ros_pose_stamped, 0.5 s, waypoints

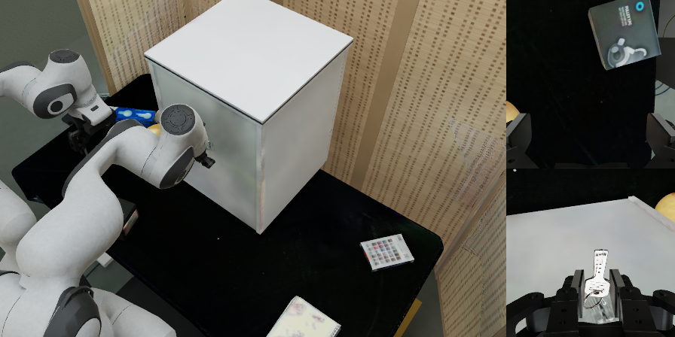R 434 -67 386, 34 29 -89, -2 95 30, 20. L 320 247 300, -2 0 -100, -100 -2 2, 85. Camera -79 -693 1353, 47 39 -79, 64 -77 0
right_pose: {position: {x: 0.4339, y: -0.0673, z: 0.3863}, orientation: {x: 0.019, y: 0.973, z: 0.153, w: 0.173}}
right_gripper: {position: 0.0199}
left_pose: {position: {x: 0.3200, y: 0.2468, z: 0.2997}, orientation: {x: 0.713, y: -0.701, z: -0.009, w: 0.008}}
left_gripper: {position: 0.0850}

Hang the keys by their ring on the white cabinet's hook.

right_pose: {position: {x: 0.4564, y: -0.0501, z: 0.3734}, orientation: {x: 0.018, y: 0.973, z: 0.153, w: 0.173}}
right_gripper: {position: 0.0001}
